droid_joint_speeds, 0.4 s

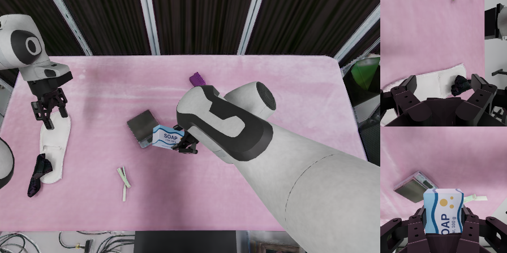R joints -4 9 27 -134 56 141 18, 461 42 166, -5 61 -79, -100 -8 0, 47. L joints 29 46 -13 -78 11 82 55, 513 455 109, -63 -15 -76, -77 -1 64, 85. Camera 220 -14 861, 38 2 -93, 7 -100 0

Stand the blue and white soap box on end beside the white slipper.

[-0.01, 0.01, -0.01, 0.01, -0.01, -0.02, -0.01, 0.56, 0.24, -0.76, -0.30, -0.98, -0.89, 0.63, 0.39, 0.00]
